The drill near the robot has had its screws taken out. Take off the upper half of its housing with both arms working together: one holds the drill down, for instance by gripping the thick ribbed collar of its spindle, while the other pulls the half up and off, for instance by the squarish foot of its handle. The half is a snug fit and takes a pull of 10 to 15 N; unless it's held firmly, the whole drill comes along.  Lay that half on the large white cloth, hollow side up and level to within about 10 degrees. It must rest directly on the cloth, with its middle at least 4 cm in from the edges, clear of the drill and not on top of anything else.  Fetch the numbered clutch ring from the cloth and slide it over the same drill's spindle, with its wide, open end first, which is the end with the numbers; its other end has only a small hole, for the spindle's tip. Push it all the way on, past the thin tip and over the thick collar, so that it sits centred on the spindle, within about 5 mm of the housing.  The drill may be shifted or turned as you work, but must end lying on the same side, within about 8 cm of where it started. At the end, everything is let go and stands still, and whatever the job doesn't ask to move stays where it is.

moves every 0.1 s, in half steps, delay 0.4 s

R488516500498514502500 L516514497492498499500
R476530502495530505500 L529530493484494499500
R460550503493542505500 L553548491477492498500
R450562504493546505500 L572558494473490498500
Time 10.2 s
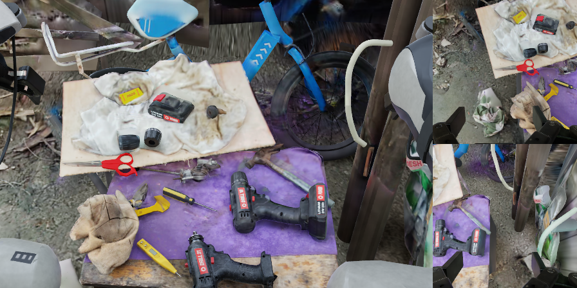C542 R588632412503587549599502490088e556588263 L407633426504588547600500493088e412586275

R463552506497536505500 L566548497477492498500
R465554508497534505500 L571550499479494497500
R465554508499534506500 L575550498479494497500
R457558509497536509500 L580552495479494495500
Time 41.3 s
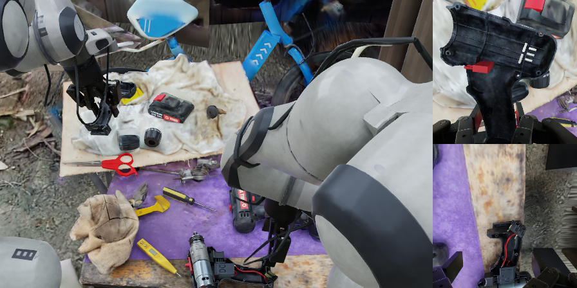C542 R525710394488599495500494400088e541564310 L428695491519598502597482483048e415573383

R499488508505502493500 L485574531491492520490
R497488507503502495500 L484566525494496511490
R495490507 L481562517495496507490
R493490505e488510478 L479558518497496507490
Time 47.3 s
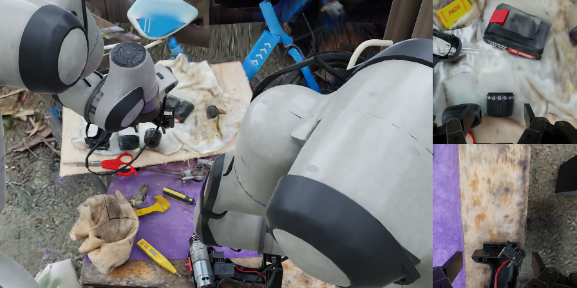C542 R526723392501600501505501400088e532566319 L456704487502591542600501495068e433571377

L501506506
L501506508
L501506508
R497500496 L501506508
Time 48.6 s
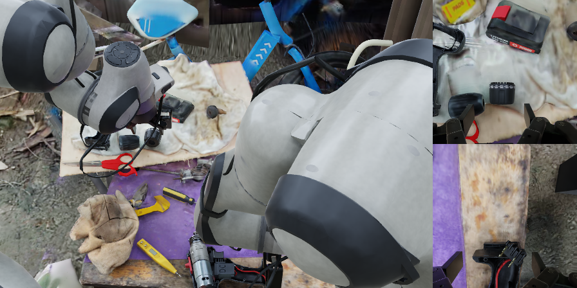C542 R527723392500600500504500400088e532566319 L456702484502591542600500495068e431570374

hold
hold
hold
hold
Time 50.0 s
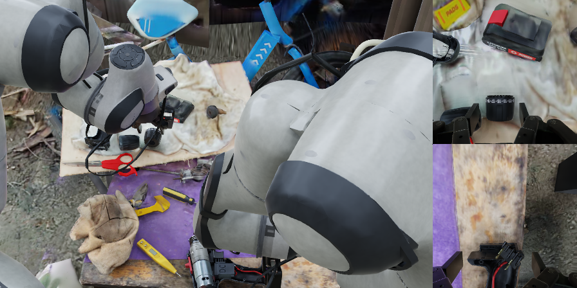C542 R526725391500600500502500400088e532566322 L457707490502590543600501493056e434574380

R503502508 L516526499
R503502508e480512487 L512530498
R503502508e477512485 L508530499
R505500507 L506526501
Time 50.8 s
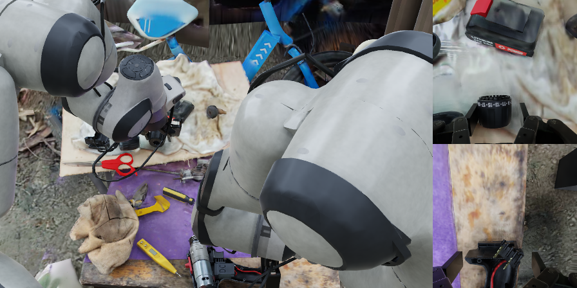C542 R525726391498600500504500400088e530567323 L461714490503591542600501491057e437578384

R502500500500500498489e483510481 L504504501
R500498500500500498483 L504502501500496498494
R500496498500500500493 L504502501500496498494
R497496496500500500460 L504502501500496498460
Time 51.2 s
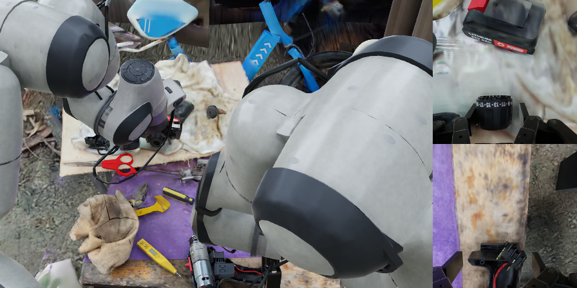C542 R526726392500600500504500400082e528568322 L461715490503591542600501491057e438579385

R497494496500500502460 L502502502500496498460
R497494496500500502460 L500502500500498498460
R497494496500500502460e504498489 L500502500500500500460
R497494496e505498491 L498502500500500500460
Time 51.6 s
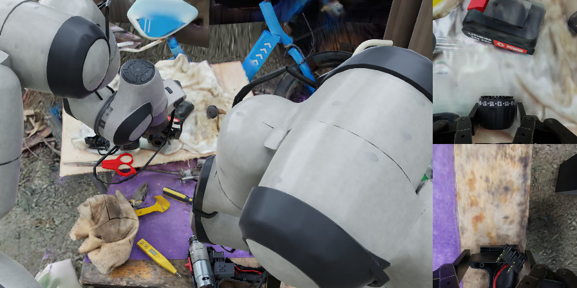C542 R526726392501600500504500400072e526569320 L462715490503591542600501492050e438579385

R497496496 L500502500500502500460
R497496496
R499498496
hold
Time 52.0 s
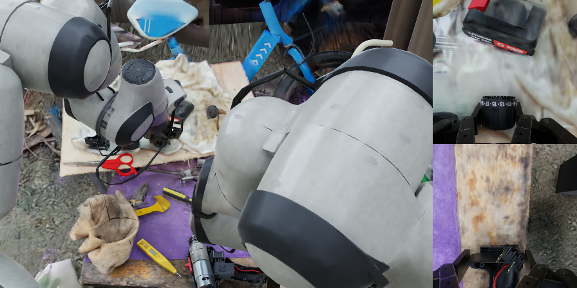C542 R526726392501600500504500400072e526569319 L462715490503591542600500493045e438579385

hold
hold
hold
hold
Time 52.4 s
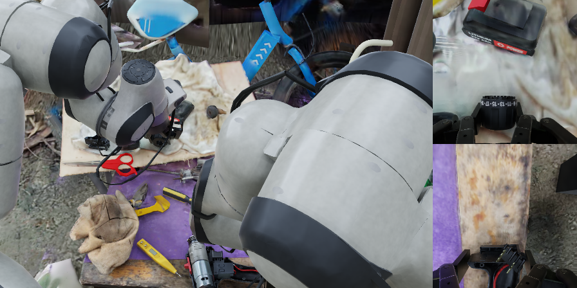C542 R526725392501600501504501400072e526569318 L462715490503590542600500493045e438579385

hold
hold
hold
hold
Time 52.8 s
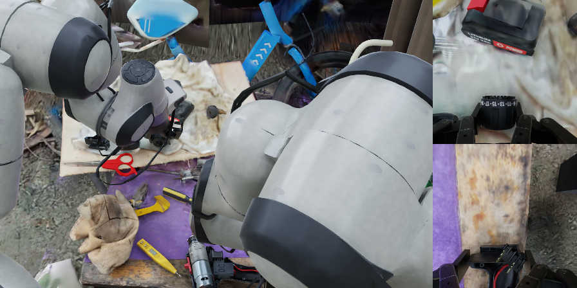C542 R526725392500600501504501400072e526569318 L462716490503590543600500492045e438579385

hold
hold
hold
hold
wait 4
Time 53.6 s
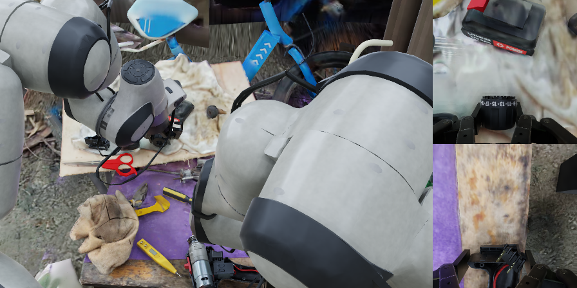C542 R526725392500600501504501400072e526569318 L462716490504590542600500492045e438579385

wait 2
R496500503
R496500503
R496498503 L500486498498504500490
R496498503 L500472498498508502490
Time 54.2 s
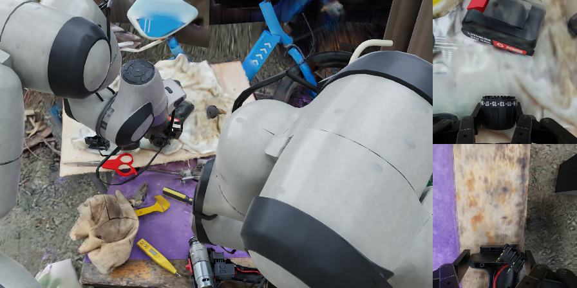C542 R527725391501600500504500400072e526569318 L462716490504590542600500492045e438579385

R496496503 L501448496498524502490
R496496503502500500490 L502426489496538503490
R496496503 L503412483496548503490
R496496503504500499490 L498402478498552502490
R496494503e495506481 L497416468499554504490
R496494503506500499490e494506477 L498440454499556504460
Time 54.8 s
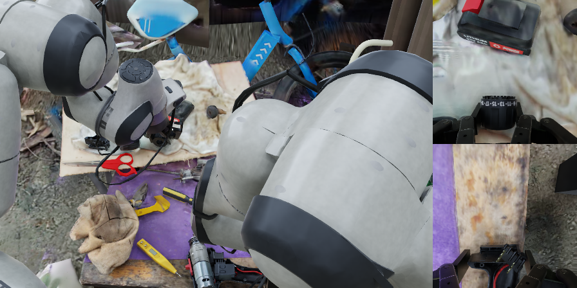C542 R527725391500600500504500400072e526569318 L463715490507591541598500482045e433578385

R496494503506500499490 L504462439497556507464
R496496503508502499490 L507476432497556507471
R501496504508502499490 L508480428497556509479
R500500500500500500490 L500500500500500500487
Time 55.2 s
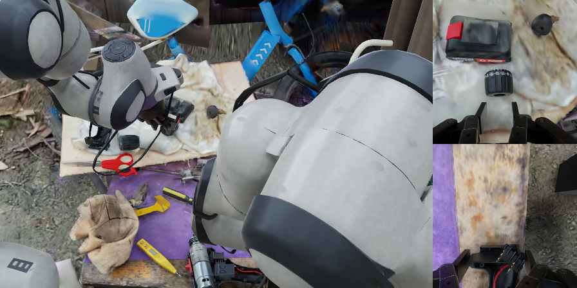C542 R526725391500600500504500400072e527569318 L464704490518591537590500456029e421574384

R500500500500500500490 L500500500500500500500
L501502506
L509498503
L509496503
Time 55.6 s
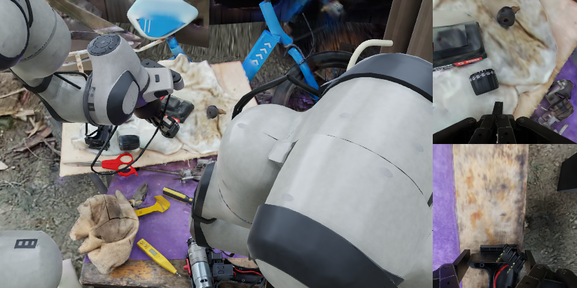C542 R526725391500600503504503400072e527569316 L466703485527591531577499436000e414573383

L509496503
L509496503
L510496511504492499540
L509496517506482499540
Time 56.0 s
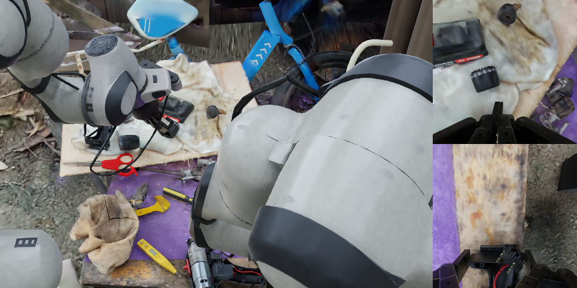C542 R526725391500600503504503400072e527569316 L465704485526591531578499438000e413573383

L507498529506474499540
L504500540506470499540
L504500548506468501537
L504500552506468501524
L503508546506468501511
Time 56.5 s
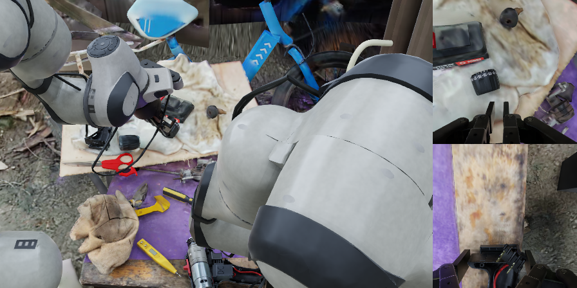C542 R526725391499600502504502400072e527569316 L467703487525590535583499444035e417573383

L504514538508468499500
L503526530506476499500
L502534526504486501500
L500534526502494502500
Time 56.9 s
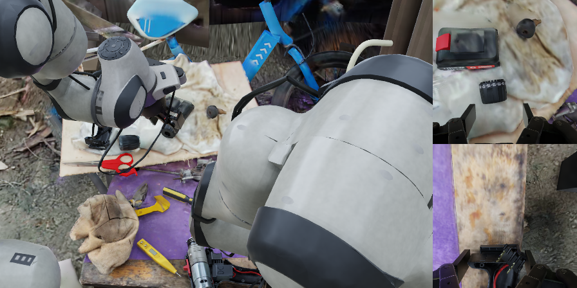C542 R526725391499600502504502400072e527569316 L467704492520590540590500456065e423575384

L499530529
L497524529
L496518527
L498510523
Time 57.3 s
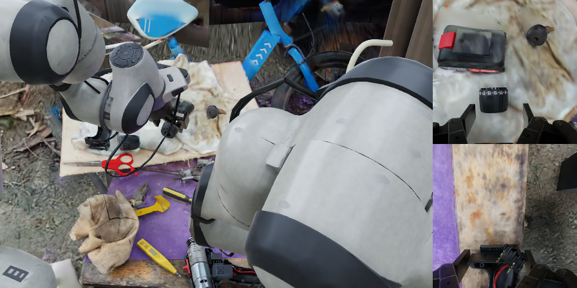C542 R525725391500600502504502400072e526569316 L469709495517589542593499464065e429578387

L497508521
L497508519
L497508519
L497506517
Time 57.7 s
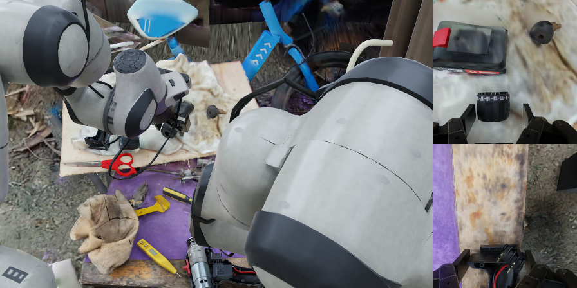C542 R525725391500600502504502400072e526569316 L469713497517589542594499465065e430581390

L496504515
L496500513
L496496511
L496494511
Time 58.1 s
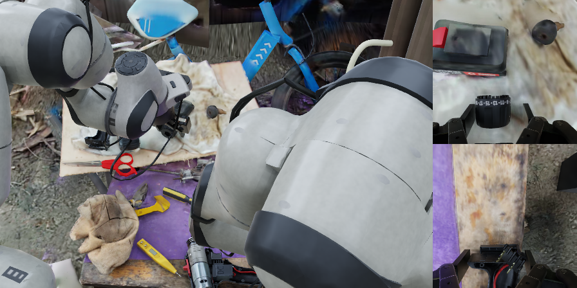C542 R525725391500600502504502400072e526569316 L470715498517589542594499465065e430582392

L495492509
L497494509504498501485
L499496504502498500485
L500498500502498500485
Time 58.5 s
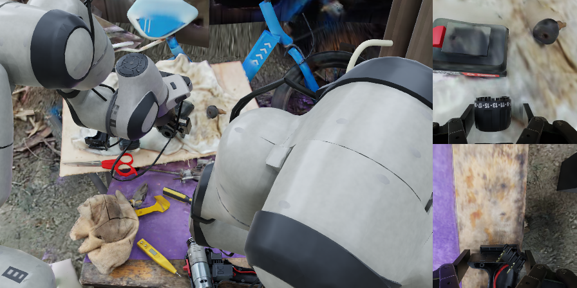C542 R525725391500600502504502400072e526569316 L470715499516589542594499465065e431583393

hold
hold
hold
hold
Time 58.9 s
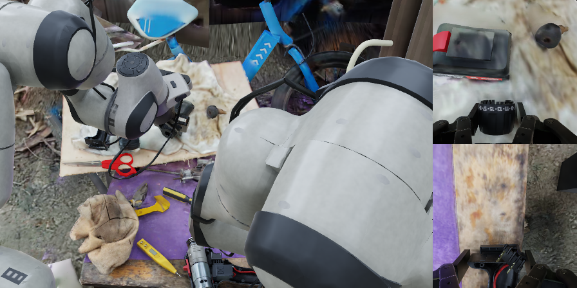C542 R525725391500600502504502400072e526569316 L469715500516588544594500466050e431583392

hold
hold
hold
L498500498498500500460
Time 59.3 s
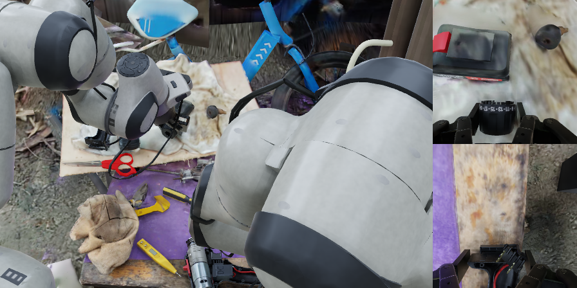C542 R525725391500600502505502400072e526569316 L469715500516588544594500466050e431583392

L500500498498500500460
L498500498498500500460
L498500498498500500460
L498500498498500500460
L500500498498500500460
hold
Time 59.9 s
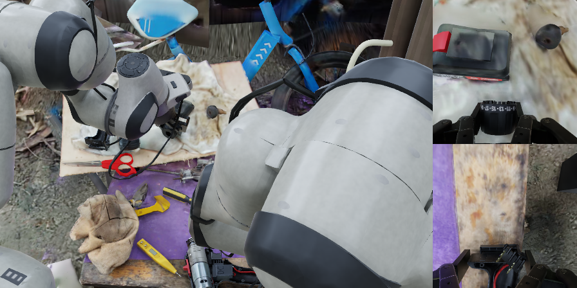C542 R526725391500600502505502400072e526569316 L469715500516588544594500466046e431583393

hold
hold
hold
hold
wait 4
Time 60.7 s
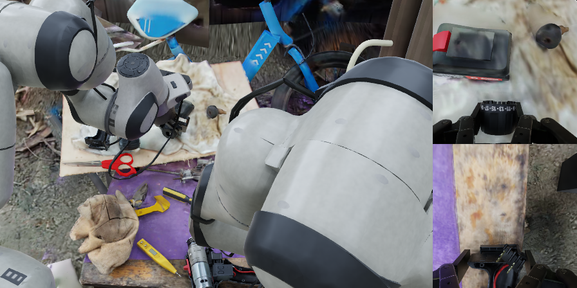C542 R526725391500600502504502400072e526569316 L469715500515588544594501466046e431583393

hold
hold
L500486498500506500490
L500476498500510500490
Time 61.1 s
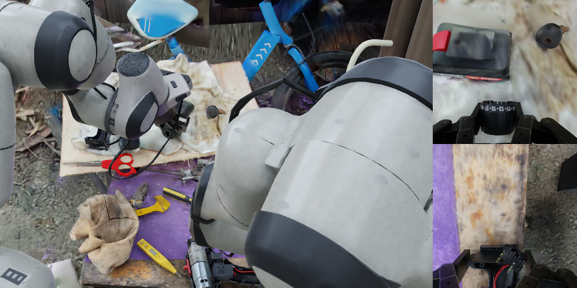C542 R526725391500600502504502400072e526569316 L469715500515589544594500466046e431583393

R500500502 L501454494500528502490
R500498502502500500490 L501434492501542504490
L502422486501552504490
Re493506485 L499420480501556506490
R500500500e491508483 L501440467501558506490
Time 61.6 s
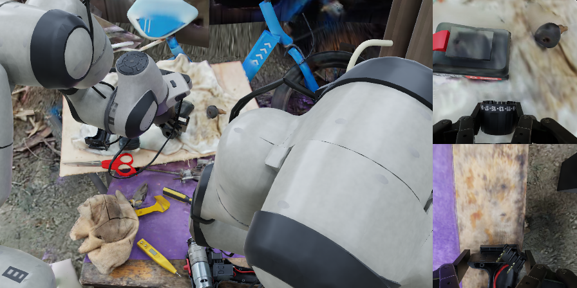C542 R526725391500600502504502400072e526569316 L470714499517589542593500463046e427582392

R500500500504500499490 L505462457501558506490
R500498500 L511480443501558504490
L515490433501558504490
R500498500 L518492424500558502490
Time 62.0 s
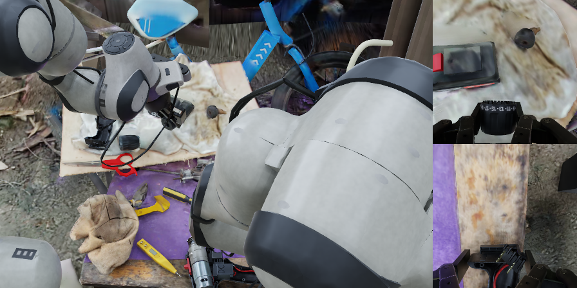C542 R526725391500600503503503400072e526570315 L470703498526590535580500440046e415579390

L521494418500558502490
L522494413500556502490
Re492506487 L522496411500556500490
R501502496e492506489 L523496407498556500490
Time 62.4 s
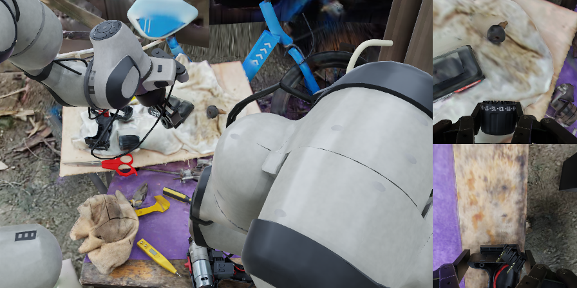C542 R526724392500600505503505400072e525570314 L471700489533591524555502417046e405577387

R501502496 L523496407498556500490
L524496409498554500490
L524496413500554500490
L523498417500554500490
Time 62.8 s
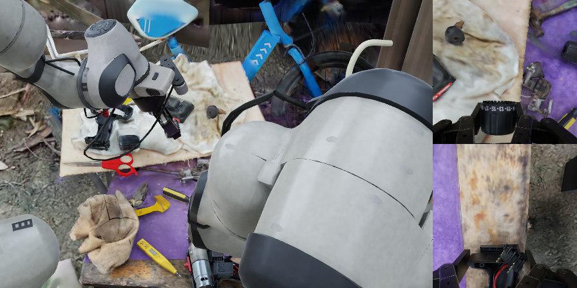C542 R526724392500600506503506400072e524571312 L473700478536592514532502405046e400575384

L522500421500556498490
L520504426502556498490
Re494506491 L521506430504556497490
Re494506489 L521512432504556497490
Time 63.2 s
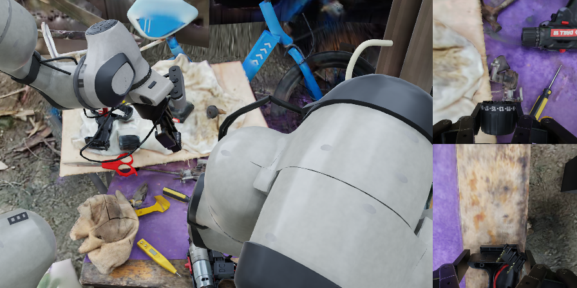C542 R526724392501600505503505400072e524572312 L476699466536593502504500400046e396574381

L524516433504558497490
L524522435503558495490
L528524437503558493490
L530528436503558491490
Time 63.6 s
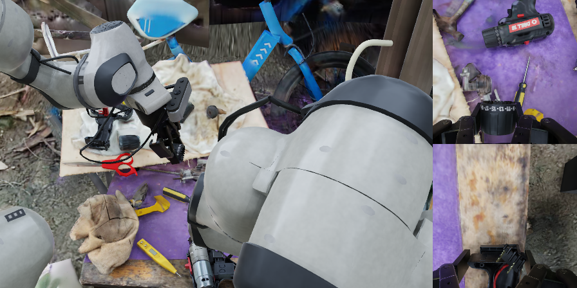C542 R526724391500600505504505400072e523572311 L477700455533594491476500403046e395574380

L532532436501558492490
L534536436501558492490
Re494506491 L536538435501558492490
Re494506489 L540540435501560492490
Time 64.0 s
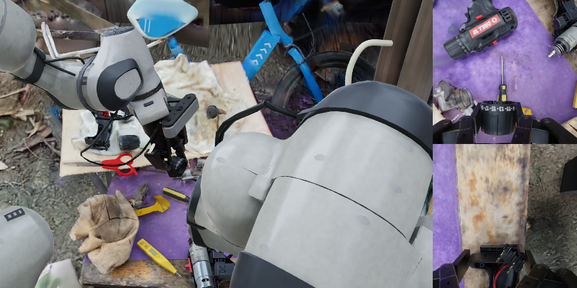C542 R526724391501600505504505400072e523573310 L477703446527595484449500414046e394574380

L538544433501560492490
L536550433501560494490
L536554433499558494490
L534558438499554494490
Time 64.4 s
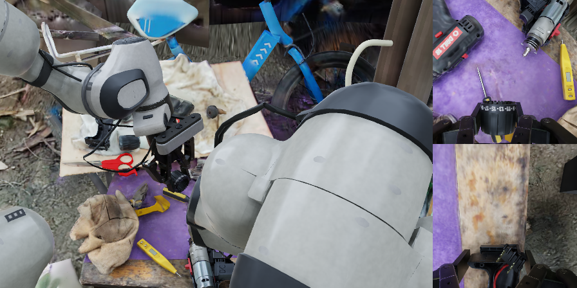C542 R526725391500600505504504400072e522573310 L479708436520595476424500435046e394576383

L534556446499548494490
L531554454499540494490
L526544463497530492490
Re494506491 L525536466497522492490
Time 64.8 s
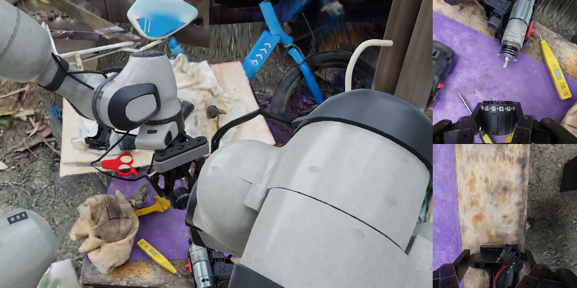C542 R526724391501600505504505400072e522574309 L481714427512595473409499458046e395579387

Re494506489 L523530470497518492490
L523526470497516494490
R501498504 L523524470499514494490
R501498504 L524520474499510494490
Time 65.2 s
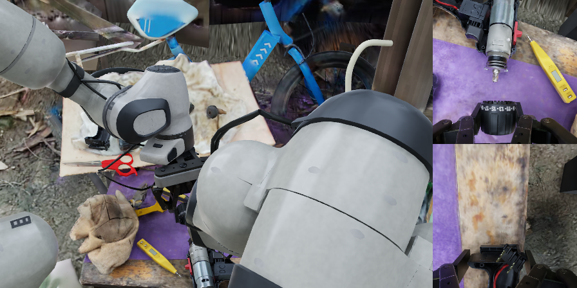C542 R526725391500600504504504400072e521574308 L482719423508595471404499471046e397581390

L522520474499508494490
L522520474499506492490
L522520472499504492490
L522518476499504492490
